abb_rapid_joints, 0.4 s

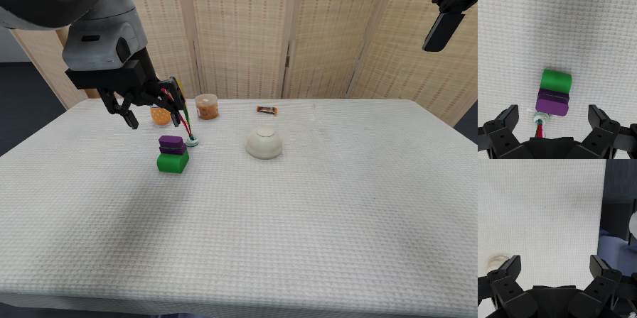R joints -1 -41 0 -153 1 113 45, 333 -251 305, 1 2 -100, -100 2 -1, 85. L joints -17 -3 8 -150 4 155 119, 464 178 145, 15 -1 -99, -7 100 -2, 85. Camera 105 -17 362, 74 3 -67, 2 -100 -2
T_ROB_R: MoveAbsJ [-0.6,-40.6,0.0,-153.5,0.9,113.2,45.5], vmax, fine, tool0;
T_ROB_R: g_MoveTo 84.9;
T_ROB_L: MoveAbsJ [-17.2,-3.3,7.9,-149.8,3.8,155.4,118.6], vmax, fine, tool0;
T_ROB_L: g_MoveTo 85.0;

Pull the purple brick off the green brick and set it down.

T_ROB_L: MoveAbsJ [-17.5,2.2,7.9,-148.4,0.7,160.0,129.2], vmax, fine, tool0;
